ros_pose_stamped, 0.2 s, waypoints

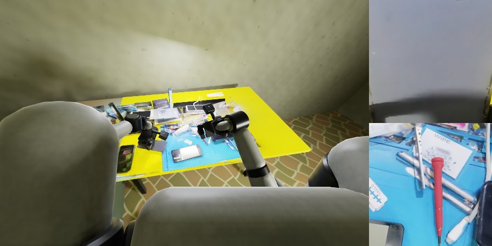R 505 -55 133, 56 24 -79, 40 -91 1, 89. L 497 249 19, -4 -1 -100, -98 21 4, 74. Base. Camera 62 62 626, 70 0 -71, 0 -100 1
right_pose: {position: {x: 0.5049, y: -0.0552, z: 0.1326}, orientation: {x: -0.925, y: -0.197, z: -0.318, w: 0.063}}
right_gripper: {position: 0.0892}
left_pose: {position: {x: 0.4975, y: 0.2486, z: 0.0191}, orientation: {x: 0.627, y: -0.779, z: -0.010, w: 0.021}}
left_gripper: {position: 0.0735}
base: {forward: 0.0000, left: 0.0000, turn_left: 0.000}

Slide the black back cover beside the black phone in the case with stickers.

right_pose: {position: {x: 0.5049, y: -0.0553, z: 0.1323}, orientation: {x: -0.925, y: -0.196, z: -0.318, w: 0.062}}
left_pose: {position: {x: 0.5028, y: 0.2493, z: 0.0178}, orientation: {x: 0.627, y: -0.778, z: -0.009, w: 0.018}}
left_gripper: {position: 0.0687}
base: {forward: -0.0003, left: -0.0001, turn_left: 0.000}
